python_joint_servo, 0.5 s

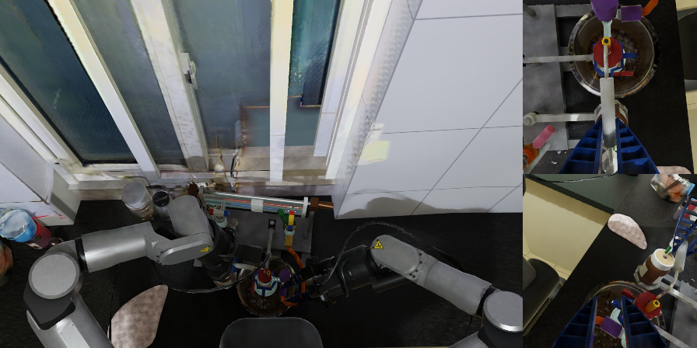R joints -65 -84 78 -114 29 -47 -25, 262 -76 219, -19 83 -52, 90 36 25, 25. L joints -106 64 -91 -111 -69 -61 -57, 333 62 226, -4 -26 -96, -99 14 0, 12. Camera 45 -24 1316, 45 1 -89, -1 -100 -2
right.servo_j([-1.140, -1.472, 1.359, -1.981, 0.500, -0.817, -0.443])
right.gripper.move(0.025)
left.servo_j([-1.852, 1.109, -1.591, -1.932, -1.199, -1.073, -0.995])
left.gripper.move(0.012)

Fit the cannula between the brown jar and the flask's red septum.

right.gripper.move(0.026)
left.servo_j([-1.839, 1.100, -1.602, -1.931, -1.215, -1.057, -0.999])
left.gripper.move(0.000)
